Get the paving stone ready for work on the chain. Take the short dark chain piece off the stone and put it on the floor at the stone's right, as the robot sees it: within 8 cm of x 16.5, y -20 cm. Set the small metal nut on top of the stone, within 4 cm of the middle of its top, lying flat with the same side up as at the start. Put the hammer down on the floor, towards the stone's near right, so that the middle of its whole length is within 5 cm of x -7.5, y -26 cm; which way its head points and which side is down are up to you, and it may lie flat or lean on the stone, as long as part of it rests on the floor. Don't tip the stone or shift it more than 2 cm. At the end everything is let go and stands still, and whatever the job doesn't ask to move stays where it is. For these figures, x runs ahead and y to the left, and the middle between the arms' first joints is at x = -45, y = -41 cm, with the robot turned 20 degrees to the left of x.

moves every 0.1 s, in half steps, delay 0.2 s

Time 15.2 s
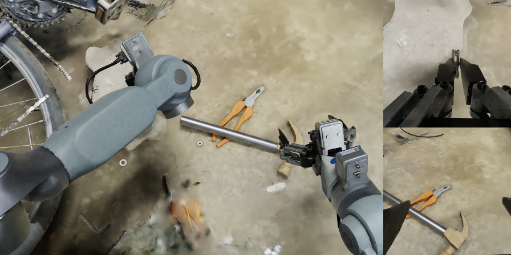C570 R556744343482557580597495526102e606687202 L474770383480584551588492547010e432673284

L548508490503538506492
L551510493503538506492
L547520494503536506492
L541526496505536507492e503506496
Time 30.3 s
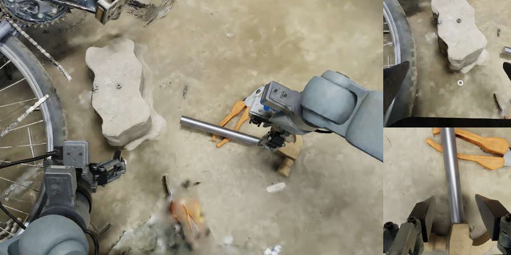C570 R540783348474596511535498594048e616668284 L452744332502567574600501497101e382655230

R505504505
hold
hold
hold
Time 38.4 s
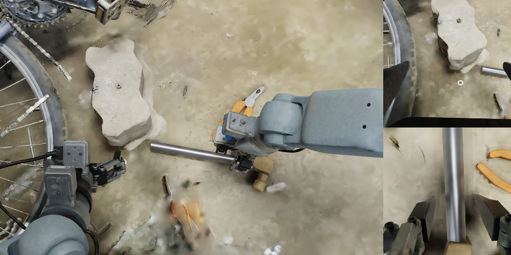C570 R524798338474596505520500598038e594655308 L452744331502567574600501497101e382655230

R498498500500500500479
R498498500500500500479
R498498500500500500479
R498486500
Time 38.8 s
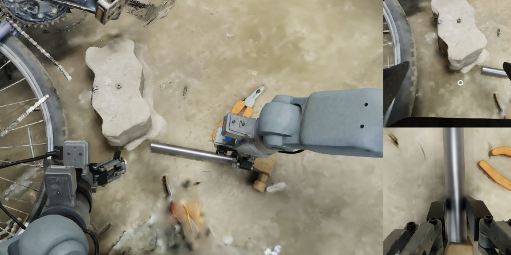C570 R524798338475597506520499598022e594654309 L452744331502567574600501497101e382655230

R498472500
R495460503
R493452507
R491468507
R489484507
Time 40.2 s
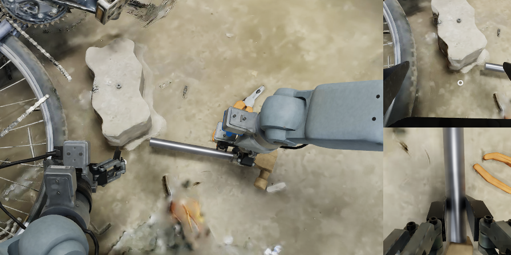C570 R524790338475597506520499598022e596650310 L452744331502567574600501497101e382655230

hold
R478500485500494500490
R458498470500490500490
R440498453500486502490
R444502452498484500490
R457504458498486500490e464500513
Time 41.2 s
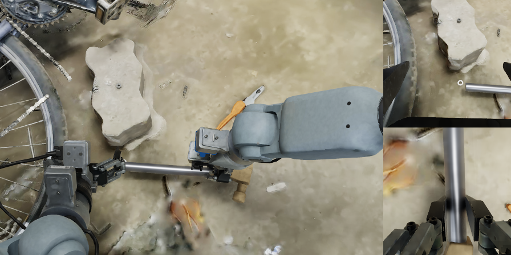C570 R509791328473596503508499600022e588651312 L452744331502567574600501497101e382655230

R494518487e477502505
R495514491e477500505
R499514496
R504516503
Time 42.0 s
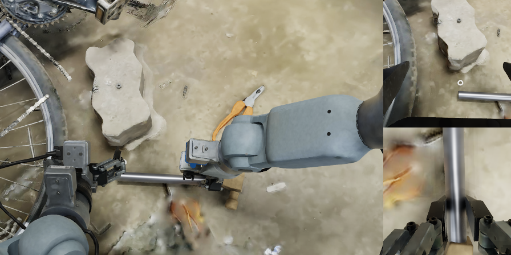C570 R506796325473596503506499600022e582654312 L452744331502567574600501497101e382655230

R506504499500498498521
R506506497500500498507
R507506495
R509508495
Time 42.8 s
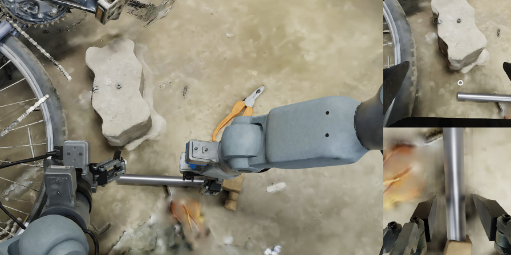C570 R506797325473596502506499600044e582654312 L452744331502567574600501497101e382655230

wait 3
R500480500
R500458500
R504426503
R508406501501500506500
R525400497501498510540
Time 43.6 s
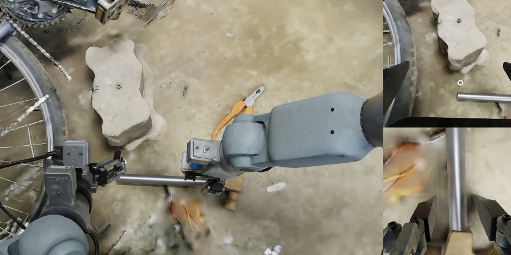C570 R508791324475597502506500600044e587649313 L452744331502567574600501497101e382655230

R541404494500498512540
R558416490502500514540
R567424483500500516528
R571432480500498514516e592436460
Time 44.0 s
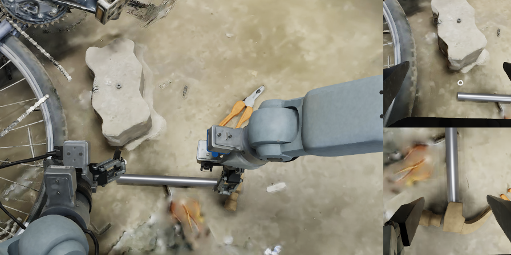C570 R516772325467594503506499600085e602637311 L452744331502567574600501497101e382655230

R570436487500500512507
R554450489501500510500
R539462493501500506500
R515478492
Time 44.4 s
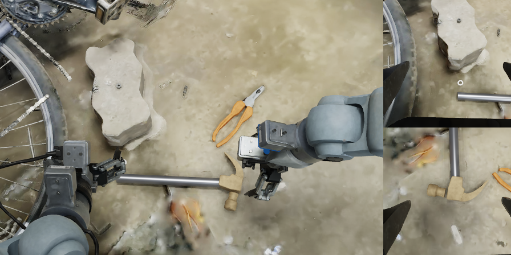C570 R531761322459591503506499600101e618626304 L452744331502567574600501497101e382655230

R502490498
R496496497
R496496499
R496496499
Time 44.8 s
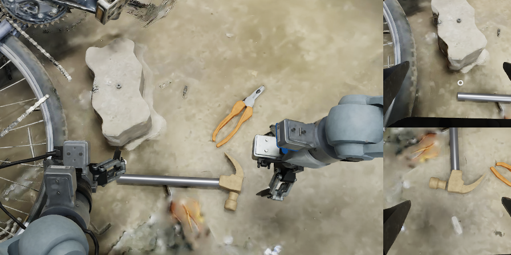C570 R533759321458591503506499600101e622624301 L452744331502567574600501497101e382655230

R496496499
hold
hold
hold
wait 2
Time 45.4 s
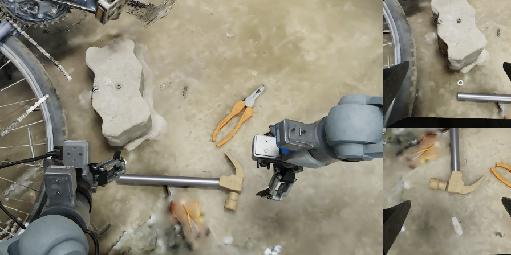C570 R533758321458591503506499600101e622624301 L452744331502567574600501497101e382655230

hold
hold
hold
hold
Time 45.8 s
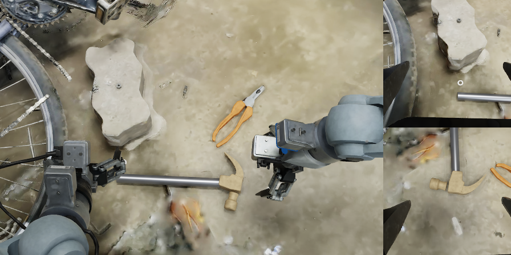C570 R533758321458591503506499600101e622623301 L452744331502567574600501497101e382655230

hold
hold
hold
hold
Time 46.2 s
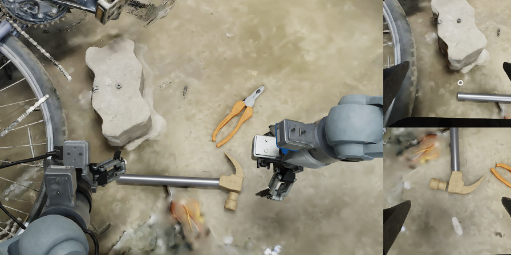C570 R533758321458591503506499600101e622623301 L452744331502567574600501497101e382655230

done
